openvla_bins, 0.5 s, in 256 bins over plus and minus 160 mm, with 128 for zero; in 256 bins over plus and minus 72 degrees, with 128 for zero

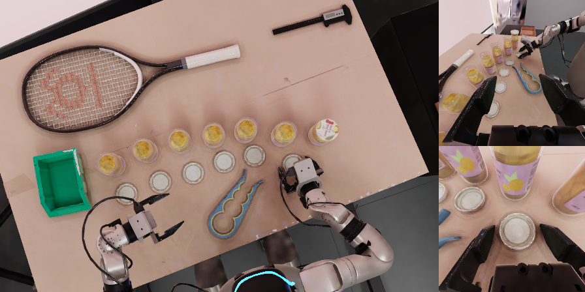R 212 54 1383, -29 -61 74, 93 -37 5, 79. L -113 155 1171, 84 -41 35, 47 87 -10, 70. Camera 1392, 0 -10 -99

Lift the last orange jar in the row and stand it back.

129 128 113 128 129 128 250 129 128 128 128 128 129 221
